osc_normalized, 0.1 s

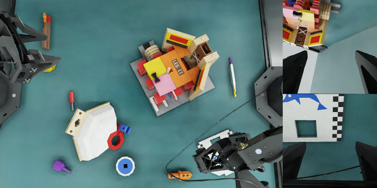R -168 -210 66, 1 3 -100, -39 92 2, 67. L 47 206 280, 23 -58 -78, 83 54 -15, 62. Camera -158 14 784, 21 -3 -98, 0 -100 3

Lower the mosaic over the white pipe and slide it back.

[0.001, 0.000, -0.024, 0.000, 0.001, 0.004, -0.88, 0.000, 0.000, 0.000, 0.000, 0.000, 0.000, -0.70]
